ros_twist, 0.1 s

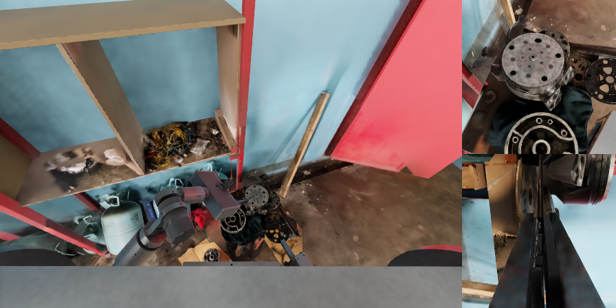R 290 -230 35, 91 38 -16, 15 5 99, 1. L 406 -20 300, 43 -61 -67, -82 -57 0, 96. Base. Camera 61 -1 929, 64 0 -77, 0 -100 0

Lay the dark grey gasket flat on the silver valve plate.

right_twist: {linear: {x: 0.036, y: 0.046, z: 0.166}, angular: {x: 0.05, y: -0.27, z: 0.01}}
right_gripper: {position: 0.000}
left_twist: {linear: {x: 0.000, y: 0.000, z: 0.000}, angular: {x: 0.00, y: 0.00, z: 0.00}}
left_gripper: {position: 0.095}
cmd_vel: {linear: {x: 0.000, y: 0.000}, angular: {z: 0.00}}
